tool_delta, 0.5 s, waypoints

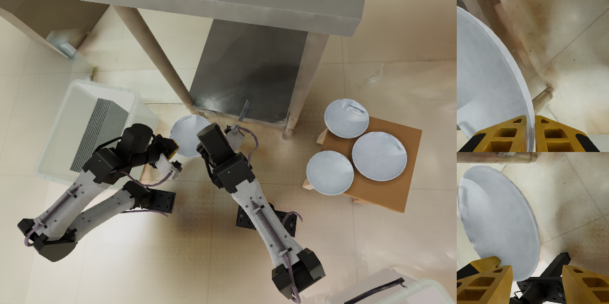R -156 727 184, -43 81 39, 60 58 -55, 36. L -286 766 205, 44 83 35, -63 56 -54, 3. Camera 1126, -13 96 23, 99 14 0

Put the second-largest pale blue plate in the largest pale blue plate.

R498500545499499500501 L500501501500500500497
